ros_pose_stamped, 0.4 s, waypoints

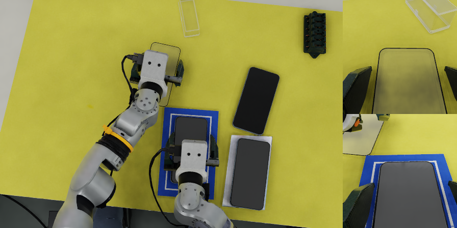R 283 -61 33, 87 0 -49, 0 -100 0, 79. L 463 17 19, 84 -15 -51, -17 -99 2, 79. Camera 144 -25 976, 20 1 -98, 7 -100 0
right_pose: {position: {x: 0.2825, y: -0.0611, z: 0.0326}, orientation: {x: 0.864, y: -0.001, z: 0.504, w: 0.001}}
right_gripper: {position: 0.0793}
left_pose: {position: {x: 0.4631, y: 0.0173, z: 0.0190}, orientation: {x: 0.867, y: -0.069, z: 0.491, w: 0.048}}
left_gripper: {position: 0.0790}

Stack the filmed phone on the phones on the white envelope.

right_pose: {position: {x: 0.2809, y: -0.0571, z: 0.0325}, orientation: {x: 0.862, y: -0.004, z: 0.506, w: 0.005}}
right_gripper: {position: 0.0794}
left_pose: {position: {x: 0.4708, y: 0.0177, z: 0.0260}, orientation: {x: 0.861, y: -0.068, z: 0.503, w: 0.038}}
left_gripper: {position: 0.0798}
